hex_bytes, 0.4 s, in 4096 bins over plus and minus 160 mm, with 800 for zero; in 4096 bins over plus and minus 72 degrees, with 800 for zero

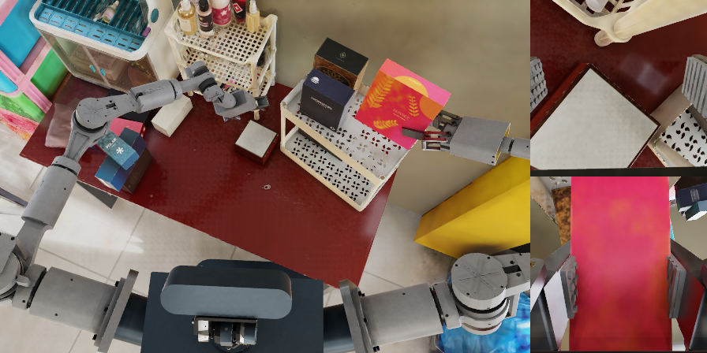R 351 913 449, -78 44 44, -55 -17 -82, 37. L -43 1210 643, 26 91 32, 92 -34 21, 80. Camera 1334, 0 94 33, 100 0 0

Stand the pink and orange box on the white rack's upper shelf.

7B967D7F889581A731FFF800800800800800800001
